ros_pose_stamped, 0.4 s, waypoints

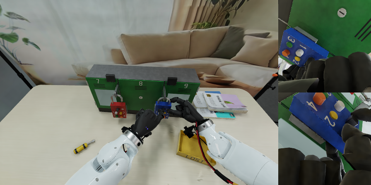R 521 -143 161, 10 98 15, -100 9 3, 21, tips -4 -137 189, -4 -166 188, -20 -127 109, -5 -129 101, 11 -124 92. L 484 -49 138, 67 -21 -71, 60 -42 68, 94, tips -63 75 188, -55 183 194, -34 122 110, -15 126 105, -3 128 97. Camera 161 -12 613, 71 1 -70, 0 -100 -1
right_pose: {position: {x: 0.5208, y: -0.1431, z: 0.1612}, orientation: {x: -0.432, y: 0.489, z: 0.516, w: 0.555}}
right_gripper: {position: 0.0213}
right_thumb: {thumb_x: -0.0039, thumb_y: -0.1374, thumb_z: 0.1888}
right_index: {index_x: -0.0036, index_y: -0.1658, index_z: 0.1885}
right_middle: {middle_x: -0.0198, middle_y: -0.1269, middle_z: 0.1092}
right_ring: {ring_x: -0.0049, ring_y: -0.1289, ring_z: 0.1010}
right_little: {little_x: 0.0110, little_y: -0.1243, little_z: 0.0923}
left_pose: {position: {x: 0.4842, y: -0.0485, z: 0.1378}, orientation: {x: 0.803, y: 0.462, z: 0.256, w: 0.277}}
left_gripper: {position: 0.0937}
left_thumb: {thumb_x: -0.0629, thumb_y: 0.0751, thumb_z: 0.1879}
left_index: {index_x: -0.0552, index_y: 0.1834, index_z: 0.1943}
left_middle: {middle_x: -0.0335, middle_y: 0.1223, middle_z: 0.1099}
left_ring: {ring_x: -0.0148, ring_y: 0.1260, ring_z: 0.1045}
left_little: {little_x: -0.0028, little_y: 0.1281, little_z: 0.0971}

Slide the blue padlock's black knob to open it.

right_pose: {position: {x: 0.5206, y: -0.1433, z: 0.1568}, orientation: {x: -0.433, y: 0.489, z: 0.516, w: 0.554}}
right_gripper: {position: 0.0000}
right_thumb: {thumb_x: -0.0041, thumb_y: -0.1376, thumb_z: 0.1888}
right_index: {index_x: -0.0035, index_y: -0.1658, index_z: 0.1884}
left_pose: {position: {x: 0.4795, y: -0.0552, z: 0.1404}, orientation: {x: 0.803, y: 0.462, z: 0.257, w: 0.277}}
left_gripper: {position: 0.0946}
left_thumb: {thumb_x: -0.0627, thumb_y: 0.0752, thumb_z: 0.1880}
left_index: {index_x: -0.0550, index_y: 0.1832, index_z: 0.1943}
